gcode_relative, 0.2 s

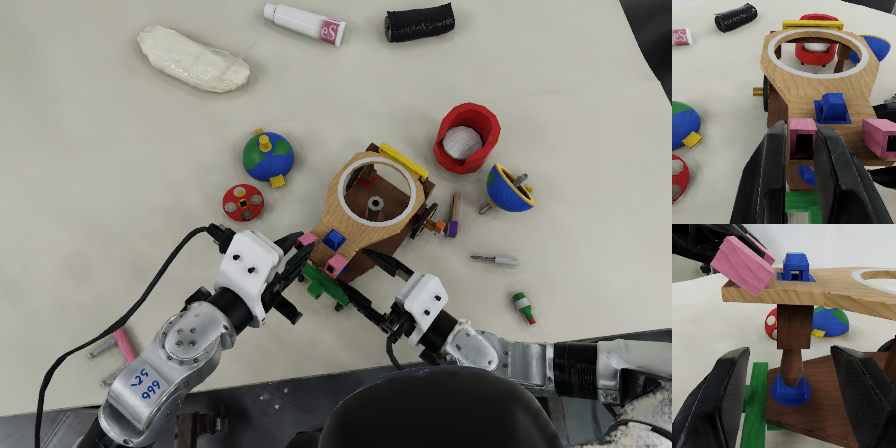R 262 2 103, 72 70 -1, 70 -72 0, 46. L 288 63 153, 67 -69 -29, -72 -70 1, 14. Camera 94 49 686, 37 -5 -93, -13 -99 0

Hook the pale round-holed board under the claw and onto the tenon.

T1 G91 G1 X0.0 Y0.0 Z0.0 A0.0 B0.0 C0.0 S45.5
T2 G91 G1 X-0.7 Y0.0 Z-4.8 A-1.1 B-1.0 C0.1 S0.0
